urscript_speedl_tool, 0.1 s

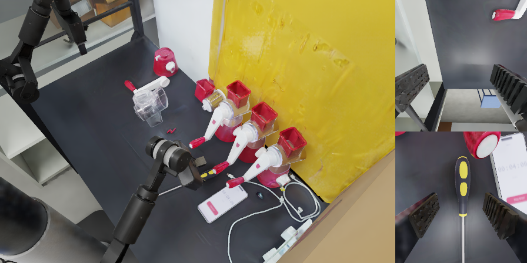R 5 889 392, 38 91 15, 37 0 -93, 58. L -446 742 847, -6 100 -2, 64 2 -77, 80. Camera 947, 0 85 53, 100 -1 0

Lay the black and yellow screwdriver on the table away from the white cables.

speedl(in_tool([-0.006, 0.010, 0.028, 0.00, -0.04, 0.04]), a=5) # right
rq_move(69) # right
speedl(in_tool([0.000, 0.000, 0.000, 0.00, 0.00, 0.00]), a=5) # left
rq_move(0) # left
